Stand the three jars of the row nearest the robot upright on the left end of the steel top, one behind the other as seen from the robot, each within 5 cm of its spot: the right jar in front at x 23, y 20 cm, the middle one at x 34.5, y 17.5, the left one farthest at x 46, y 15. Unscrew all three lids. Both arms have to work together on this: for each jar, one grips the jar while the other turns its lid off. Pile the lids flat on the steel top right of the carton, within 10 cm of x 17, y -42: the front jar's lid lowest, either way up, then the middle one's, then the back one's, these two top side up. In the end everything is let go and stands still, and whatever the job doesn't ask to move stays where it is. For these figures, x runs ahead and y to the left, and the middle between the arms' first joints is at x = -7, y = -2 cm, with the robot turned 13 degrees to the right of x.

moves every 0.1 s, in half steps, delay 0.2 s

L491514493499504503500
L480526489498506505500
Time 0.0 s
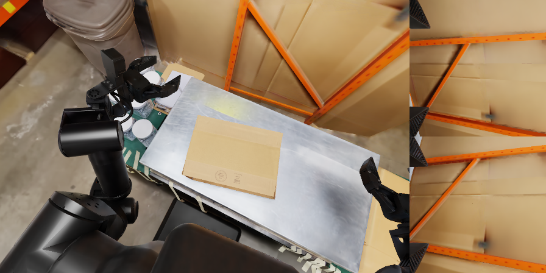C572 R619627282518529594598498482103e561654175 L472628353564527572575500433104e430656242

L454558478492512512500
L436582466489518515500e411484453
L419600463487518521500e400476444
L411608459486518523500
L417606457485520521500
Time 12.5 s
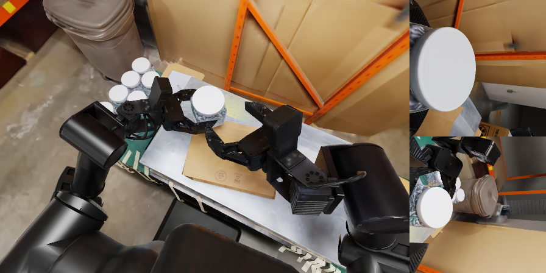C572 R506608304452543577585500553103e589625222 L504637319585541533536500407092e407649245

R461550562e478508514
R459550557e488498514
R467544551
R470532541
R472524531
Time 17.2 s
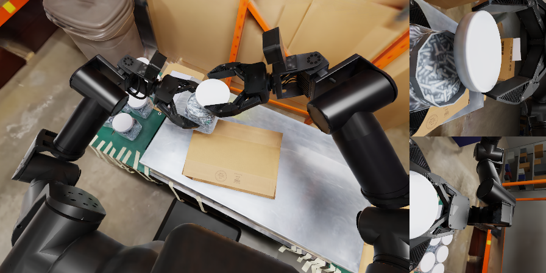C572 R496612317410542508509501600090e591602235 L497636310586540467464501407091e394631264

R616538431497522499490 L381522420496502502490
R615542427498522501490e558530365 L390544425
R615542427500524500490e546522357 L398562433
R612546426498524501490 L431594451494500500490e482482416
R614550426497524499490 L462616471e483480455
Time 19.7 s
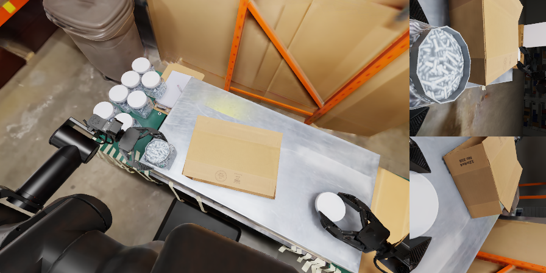C572 R596672254445543572579501561090e612586155 L461676287584541464461501408102e379627234

hold
hold
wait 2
R500510500 L494496502
R500522500 L487494505
R498538501 L469486513
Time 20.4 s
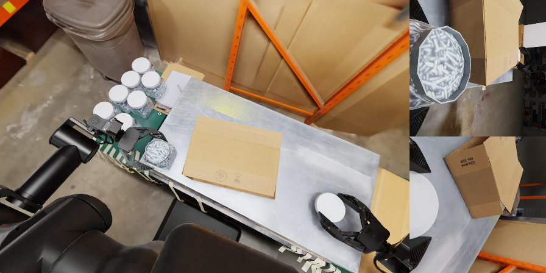C572 R596672253445543571579501561090e612587155 L461676287584540464461501408102e379626234

R498548501 L456478519
R498540501 L434470530
R501528502 L418464537e476458525
R503516501 L408474550500494506500e473454529
R501508502 L402492555501490513500
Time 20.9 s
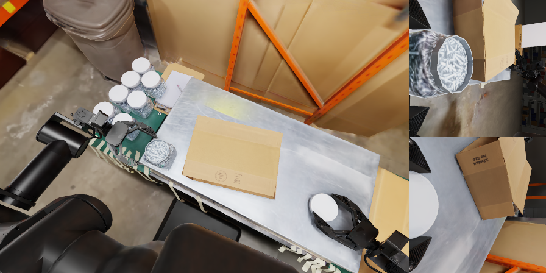C572 R596682253445543571579501561090e611595156 L450670291585539464461501408102e377624236

R500504500500500500514 L404518567503480516500
R500502500500500500513 L408538576503472518500
R500500500500500500511 L412546581504470520500e493478529
R498500501500500500507 L413546582505470522500e493476535
L411550577501470523500
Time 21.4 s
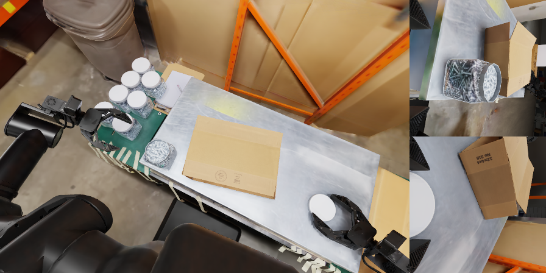C572 R597683253445543571579501561098e611597157 L426674307584550479476499403102e374617242

R498498501 L411550577500470522500
R501488497 L415544577502472521500
R506478493 L421540579504472520500
R513456486 L444528558504480514500
R515440479 L466516538503486507500
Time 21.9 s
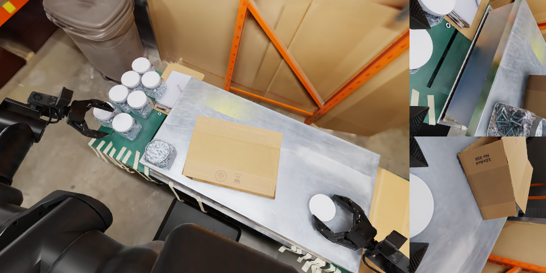C572 R597682253445543571579501561102e611594156 L403687327574567501503498400102e374615250

R526422465 L485506521502494504500
R534410453 L497500508
R538408447 L502498504
R536410448
R527436460
